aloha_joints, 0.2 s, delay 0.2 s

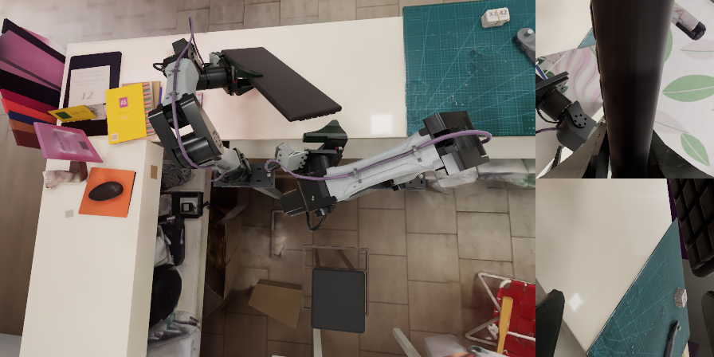R joints 110 84 58 -84 62 39, 79 -36 165, 88 16 -44, 47 -23 85, 87. L joints 21 86 54 -57 61 -32, 256 161 152, 33 -81 -49, 62 -21 75, 20. Camera -123 5 856, 13 16 -98, 3 -99 -16
[0.375, 1.496, 0.946, -0.995, 1.059, -0.554, 0.23, 1.917, 1.463, 1.021, -1.459, 1.087, 0.682, 0.99]

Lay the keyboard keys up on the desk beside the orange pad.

[0.552, 1.418, 1.062, -0.994, 1.119, -0.338, 0.00, 1.926, 1.463, 1.045, -1.516, 1.054, 0.711, 1.00]
